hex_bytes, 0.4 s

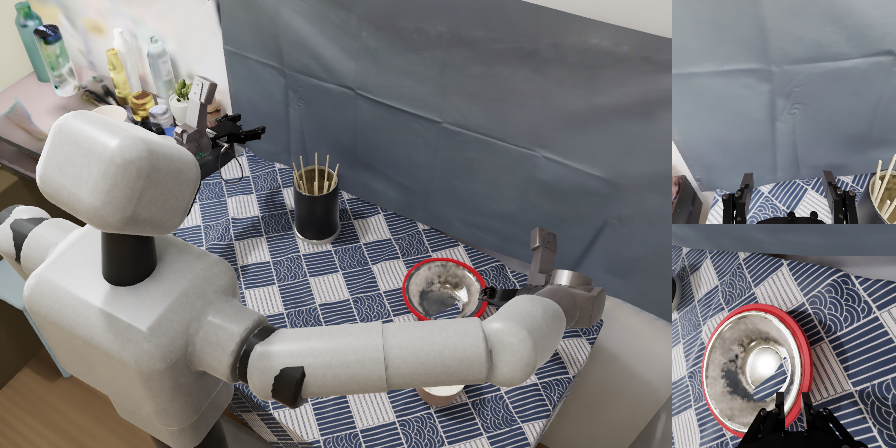R 317 1066 780, -32 77 55, 88 45 -13, 17. L -201 897 1152, 60 26 76, 78 -2 -62, 70. Camera 1154, 0 73 68, 100 0 0

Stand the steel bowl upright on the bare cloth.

84580283680B80A82EC65800800800800800800000
